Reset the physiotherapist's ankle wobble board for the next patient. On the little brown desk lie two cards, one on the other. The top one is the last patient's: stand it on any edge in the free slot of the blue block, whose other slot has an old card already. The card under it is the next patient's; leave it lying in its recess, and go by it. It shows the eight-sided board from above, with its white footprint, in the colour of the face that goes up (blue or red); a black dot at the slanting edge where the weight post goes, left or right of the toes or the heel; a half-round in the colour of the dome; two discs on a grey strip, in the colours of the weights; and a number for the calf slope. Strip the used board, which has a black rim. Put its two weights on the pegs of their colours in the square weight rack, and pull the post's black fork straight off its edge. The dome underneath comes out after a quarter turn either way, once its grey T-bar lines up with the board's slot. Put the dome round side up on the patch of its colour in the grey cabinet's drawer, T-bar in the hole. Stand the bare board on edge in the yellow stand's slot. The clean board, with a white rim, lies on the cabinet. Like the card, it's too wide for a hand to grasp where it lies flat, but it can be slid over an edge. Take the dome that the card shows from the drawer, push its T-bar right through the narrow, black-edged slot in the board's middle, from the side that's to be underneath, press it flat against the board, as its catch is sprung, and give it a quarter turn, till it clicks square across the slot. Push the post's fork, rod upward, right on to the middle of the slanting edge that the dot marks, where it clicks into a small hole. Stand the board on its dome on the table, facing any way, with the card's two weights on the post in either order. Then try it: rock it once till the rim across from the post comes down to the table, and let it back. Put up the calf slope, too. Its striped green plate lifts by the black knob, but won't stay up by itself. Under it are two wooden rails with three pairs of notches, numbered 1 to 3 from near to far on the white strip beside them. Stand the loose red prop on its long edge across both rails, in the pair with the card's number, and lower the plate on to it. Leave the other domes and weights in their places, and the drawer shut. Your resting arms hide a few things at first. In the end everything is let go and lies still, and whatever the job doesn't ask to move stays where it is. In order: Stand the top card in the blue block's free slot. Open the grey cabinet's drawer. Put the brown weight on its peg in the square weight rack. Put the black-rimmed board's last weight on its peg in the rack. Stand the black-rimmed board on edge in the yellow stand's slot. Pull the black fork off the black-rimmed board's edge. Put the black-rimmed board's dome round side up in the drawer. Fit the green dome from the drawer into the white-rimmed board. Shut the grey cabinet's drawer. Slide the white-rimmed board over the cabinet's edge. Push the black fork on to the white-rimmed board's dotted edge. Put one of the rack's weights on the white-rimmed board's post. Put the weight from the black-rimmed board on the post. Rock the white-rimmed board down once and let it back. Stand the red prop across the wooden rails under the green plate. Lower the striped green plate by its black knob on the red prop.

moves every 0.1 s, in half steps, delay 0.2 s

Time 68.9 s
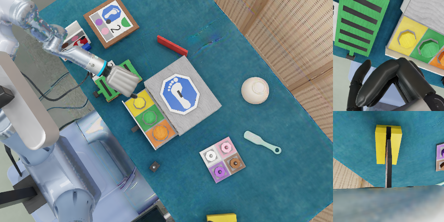C580 R545762191553584507486501599005e498679153 L462770317489598485586502448064e412662338

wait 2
R503506500
R503512500
R501510498500500497499
R500512497
R501514498
R501510498
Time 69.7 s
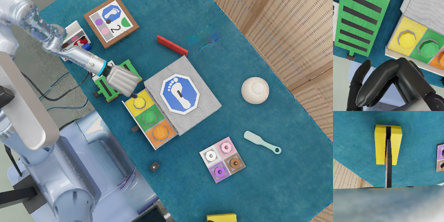C580 R545764191554584507486501599005e498681153 L462769318489598485586502448064e411662338

R501510498500500503499
R501512498499500504499
R503514500500500507499
R506516499497500510499
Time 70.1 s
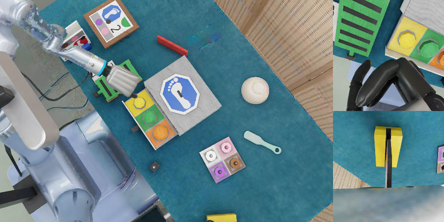C580 R546766191554584507486500599005e498683153 L462769318489598485586502448064e411662338

R507516500497498510499
R507516500497498510499
R503512500498498506499
R502512501498498506499
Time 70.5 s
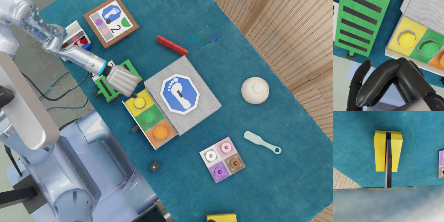C580 R547768191547588507487500599005e499684154 L462769318489598485586502448064e411662338

R502514501498500509499
R504510501498500506499
R503506500
hold
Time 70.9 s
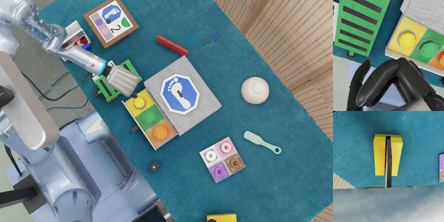C580 R547770191543590506486499599005e499685155 L462769318489598485586502448064e411662338

hold
hold
R498502499499498502525 L479480524501490498500
R498502499499498502525 L457462548501484498500
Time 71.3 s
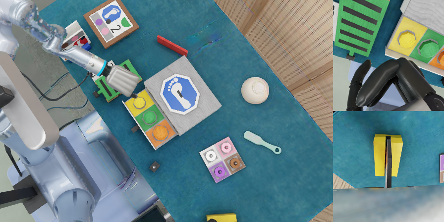C580 R548771191542590506486500599005e500686155 L462769318489598485586502448064e411661338

R499500502500500500516 L452460551501482498500
L459464542501486498500
R496474499 L477480520498492499500
R491446498 L492494507
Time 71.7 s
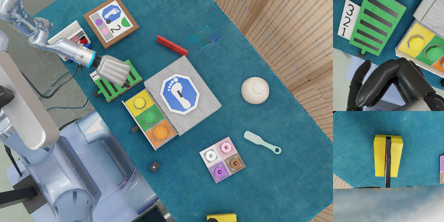C580 R547771191542591506486500599021e500685155 L455763326492599485590501457064e404656339

R490444500
R490454500
R488472506500500503540
R486484515500502503540
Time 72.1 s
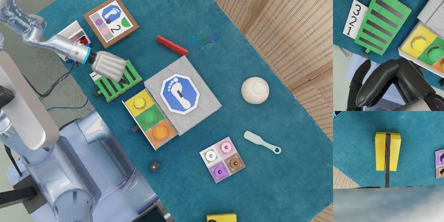C580 R546762191542591506486500599021e500677155 L453761328493599485591500459064e402654339

R478500533501502506525
R471510546500504510509
R454518575502506517506
R440522597503508520500
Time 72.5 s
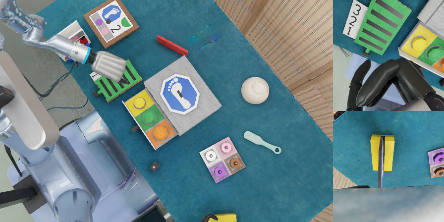C580 R543760196540592506487499599060e500671157 L453761328493599484591500459064e402654339

R429524614505508524500
R428526619504508525500
R427526620504508525500
R424526621502508527500
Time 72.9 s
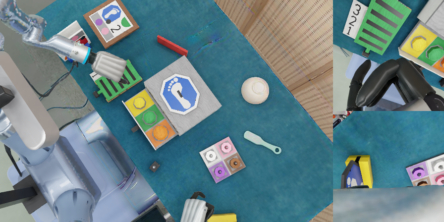C580 R532765214528596505494497600062e503669162 L453761328492598484591500459064e402654339

R423526620502508527500
R422526621504508525500
R419526622504508525500
R418524623502508527500
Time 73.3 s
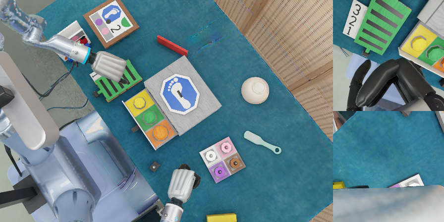C580 R519771237513599503501496600062e508674171 L453761328492598484591500459064e402654339

R419524624502508527500
R422522624505508524500
R423522622503510522500
R426522622502510521500
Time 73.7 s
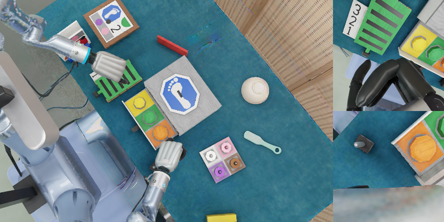C580 R504777260496600503509497600062e512685189 L453761328492598484591500459064e402654339

R427520620502510521500
R431520616500510520500
R446516589501508516500
R457510568502504511500
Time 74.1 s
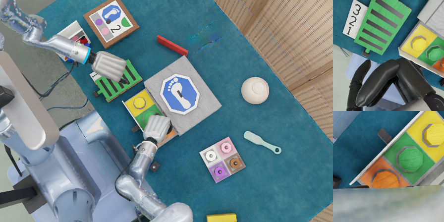C580 R490782283481598504518499598062e509694210 L453761328492598484591500459064e402654339

R480506533501502506500
R492500514
hold
hold
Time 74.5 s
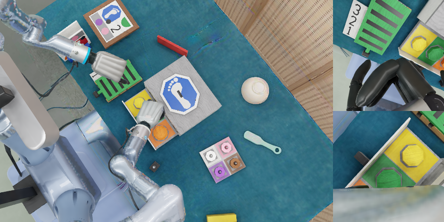C580 R484784294475597505521500598062e504697221 L453761328492598484591500459064e402654339

hold
R497518500
R497538500
R499552494
R501550496
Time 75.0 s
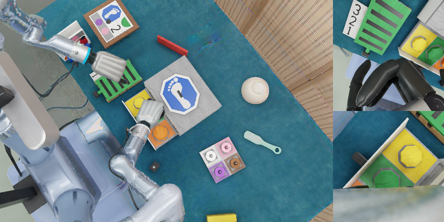C580 R483786295475597506521499598062e503699221 L453761328492598484591500459065e402654339

R501544496
R501540496
R501524496497500500465
R501510496497500500465
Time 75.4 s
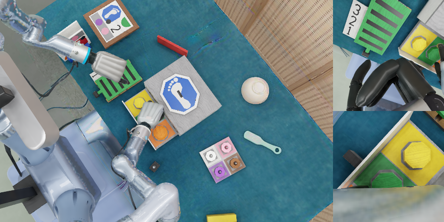C580 R483795295475597506521500598062e501705220 L453761328493598484591500459065e402654339

R501502498500500500485
R501502498500500500485
R502502497500500500485
R500502497
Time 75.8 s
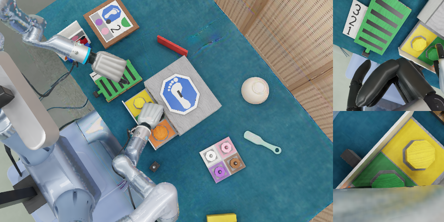C580 R483796295475597505521500598049e501707220 L453761328493598484591500459065e402654339

hold
hold
hold
R501472498 L508514473509510492462
R501442498 L515528446516520485462
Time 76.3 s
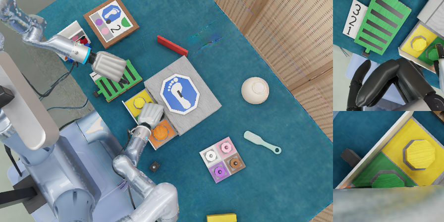C580 R483797294475597505521500598049e501706220 L453761328493598484591500459065e402655340

R500420510 L520544410520526477482
R497418510 L525554396524532471500
R500434507 L524560378526532469500
R504446505 L528560379530532467500
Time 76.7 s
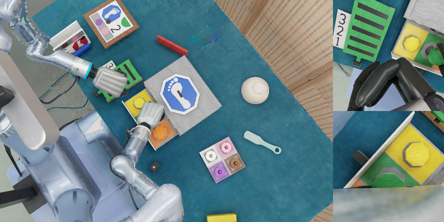C580 R483787293475597504521502598049e504699220 L457768316506600502582496443028e405667342

R515464494500504500490 L525558386527528470500
R522474487500506500490 L522554397526524472500
R550474463500514500490 L516542422518516479500
R573470440500520500490 L512530441512512487500
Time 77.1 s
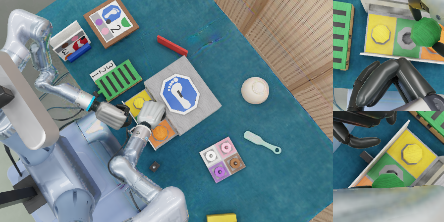C580 R485778292474597504522502597049e506691219 L463779294532592521565495424028e409694340

R596466422500526497490 L510526470509506492500
R601466416498528499490 L509530482506504495500
R583470432498522499490 L508532496
R560478450500516497490 L507532500
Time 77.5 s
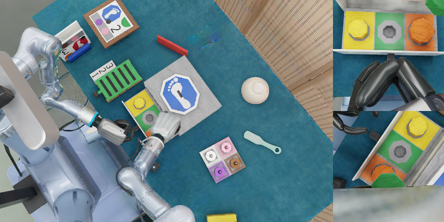C580 R500773279475597507537503593049e511685209 L466785284543586527559496419028e411707335

R527488478501508498490 L511522508
R510494493 L514514511
R500496503 L526506519
R500496503 L535502524
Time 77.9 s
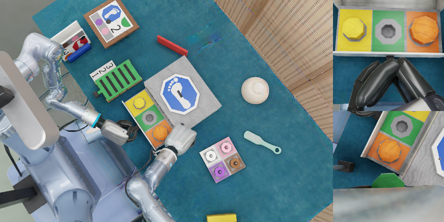C580 R510770270477597509546503589049e512679200 L468790284543586527559496419028e411711332

R500496503 L551498536
R500496503 L561498546
R500498503 L567498550
L569500552
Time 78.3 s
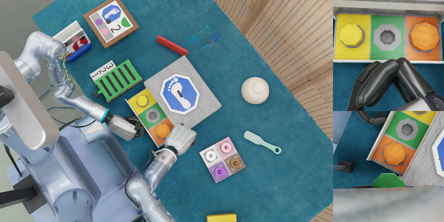C580 R510770270477597509546503589049e512679200 L475791289543587526559496419028e414708332

L562500547e512488497
L552500541e510492497
L528500523
L510500510
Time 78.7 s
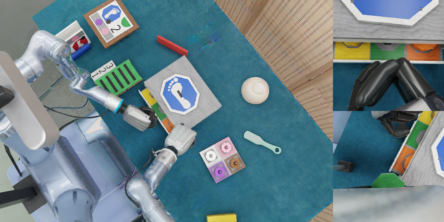C580 R510769270477597509546503589049e512679199 L488791298543586526559495419028e418705331

hold
hold
L506500505
L510500507
L512500511
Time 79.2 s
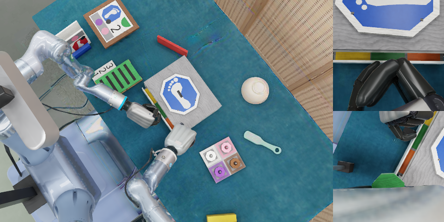C580 R510769271477597509546502589049e512679200 L491791300543586527558496419028e419704331

L513500510
L513500510
L511502508
L506502505
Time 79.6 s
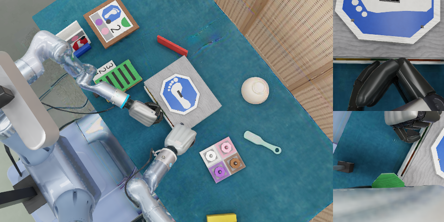C580 R510769271477597509546502589049e512679200 L493791302543586527558496419028e419704331

L500500500
L500500500
hold
hold
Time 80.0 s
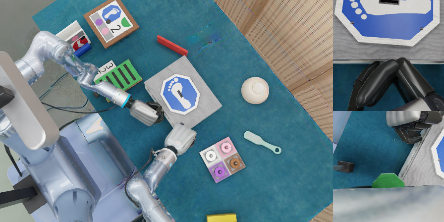C580 R510769271477597509546502589049e512679200 L493791302544586527558497419028e420704331

hold
L494476495
L486452489
L489454494497498500531
L498466503496496502531
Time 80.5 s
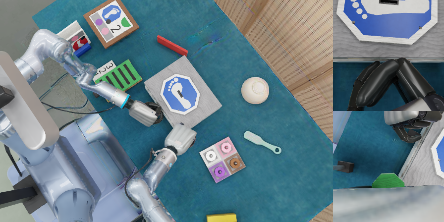C580 R510769271477597509546502589049e512679200 L492788301543586528558497419028e420702332

L510474513495490506518
L521476518493486510505
L544464538486472515500
L559452552483460520500
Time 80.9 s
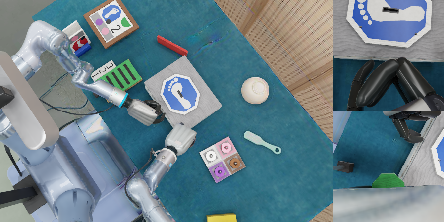C580 R510769271477597509546502589049e512679200 L493781302539588527562496422052e421693334

L582452571482448527500
L590468583484440535500
L589490584490440533500
L582510574494446531500
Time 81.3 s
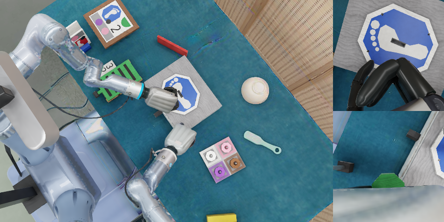C580 R510769271477597509546502589049e512679200 L506774314515596524584501446052e426681331

L556522549496460525500
L539518532497472518500
L515516514497488510500
L503506502
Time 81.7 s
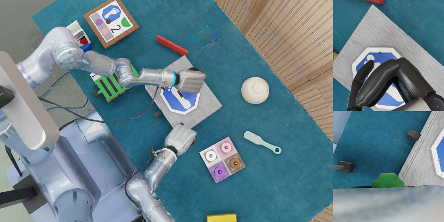C580 R510769271477597509546502589049e512679200 L521774329489597521596516477052e438675317

L496506499
hold
hold
hold
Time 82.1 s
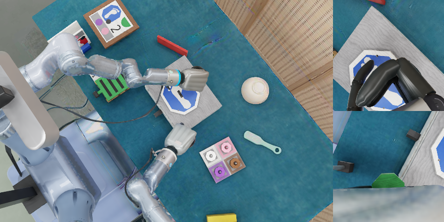C580 R510769271477597509546502589049e512679200 L522775330486597520596519480052e440677314

hold
L500506500
L500512500503498500500
L498514499
L500512500
L500510503
L500512503
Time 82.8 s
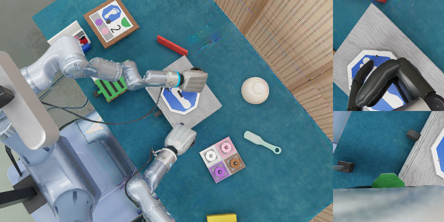C580 R510769271477597509546502589049e512679200 L522778329485597520596519481052e441679313

L500514500
L500514500
L500512500
L502512501
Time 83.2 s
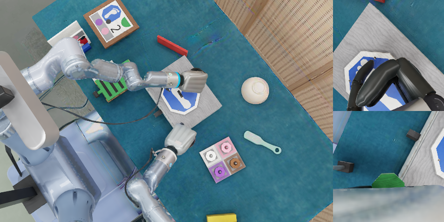C580 R510769271477597509546502589049e512679200 L522780330485597521596519481052e441681313

L502514501
L497516500
L500500500
L500500500500500500500
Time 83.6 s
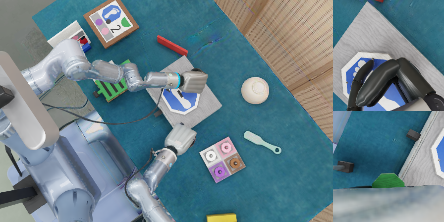C580 R510769271477597509546502589049e512679200 L523781330486597521597518481052e441683313

hold
hold
hold
hold
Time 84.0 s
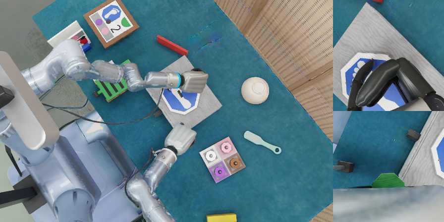C580 R510769271477597509546502589049e512679199 L523781330486597521597518481052e441683313

R520490490504508505490 L490500493
R539480482508516509490 L482498487
R560474470510522510490 L467498478
R564472468512524511490 L456498469
R556476472510520507490 L449498464
